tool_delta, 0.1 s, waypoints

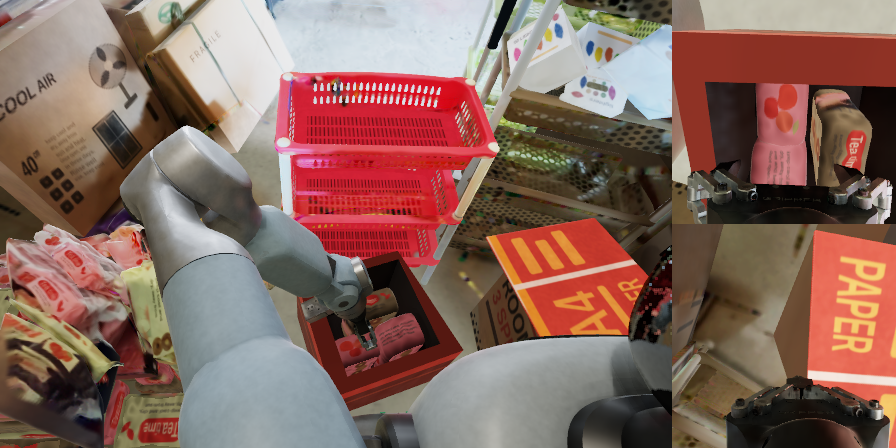R 767 711 459, -21 97 10, -91 -16 -38, 0. L 133 939 363, 32 95 7, -30 3 95, 99. Camera 1227, 5 81 58, 100 -6 0

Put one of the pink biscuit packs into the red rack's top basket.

R500500500501500501500 L529491542500502499499
